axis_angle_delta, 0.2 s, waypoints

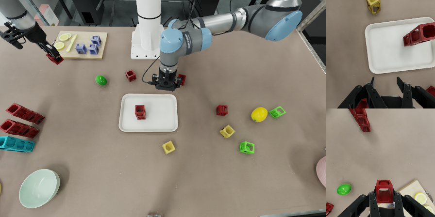R 237 -498 136, 0 0 -100, -59 -81 0, 45. L 410 76 79, -1 1 -100, -18 -98 -1, 72. Camera 804 10 700, -41 7 -91, 5 100 5

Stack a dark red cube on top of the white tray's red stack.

right position: 0.0 0.0 0.0; rotation: -0.82 -0.40 0.41 0.1; gripper: 0.5
left position: -7.3 7.8 -1.3; rotation: -0.05 -0.07 -1.00 6.4; gripper: 7.2
